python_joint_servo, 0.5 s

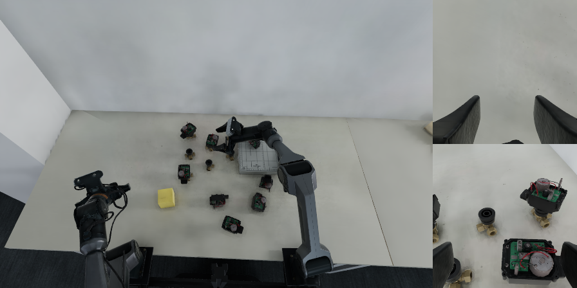R joints 15 140 -108 74 60 -106, 481 19 84, 10 88 -47, 99 -13 -3, 92. L joints 25 44 -29 -2 40 1, 197 386 171, 58 28 -77, 44 -90 0, 45. Camera -94 -2 937, 54 2 -84, 4 -100 0
right.servo_j([0.257, 2.443, -1.881, 1.293, 1.051, -1.855])
right.gripper.move(0.092)
left.servo_j([0.439, 0.768, -0.510, -0.028, 0.691, 0.019])
left.gripper.move(0.045)

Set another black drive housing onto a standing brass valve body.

right.servo_j([0.345, 2.201, -1.721, 1.014, 1.098, -1.623])
